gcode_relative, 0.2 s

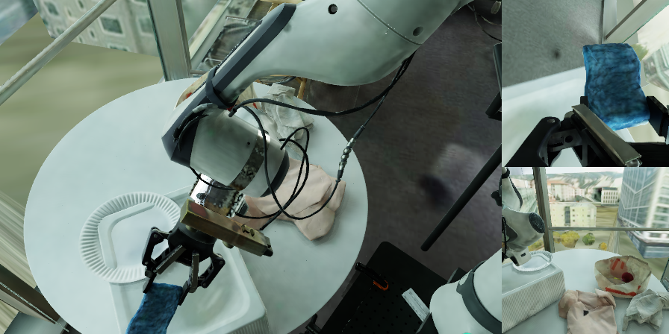R 416 375 256, -12 82 -56, 69 47 54, 56. Camera 162 425 862, 43 -45 -78, -72 -69 0

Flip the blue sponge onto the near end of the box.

G91 G1 X-0.3 Y0.2 Z-0.2 A0.9 B-18.5 C12.3 S16.1
